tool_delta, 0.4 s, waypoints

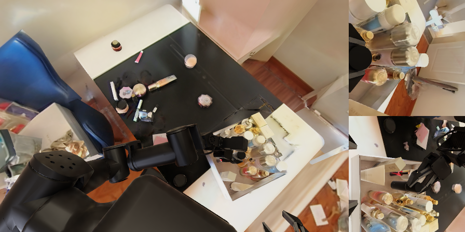R 323 609 -131, -28 71 64, 92 0 40, 71. L 271 696 86, 81 56 -19, -23 0 -97, 36. Camera 862, 0 94 35, 100 0 0

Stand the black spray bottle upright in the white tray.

R500500500500500500501 L489500508500500500464
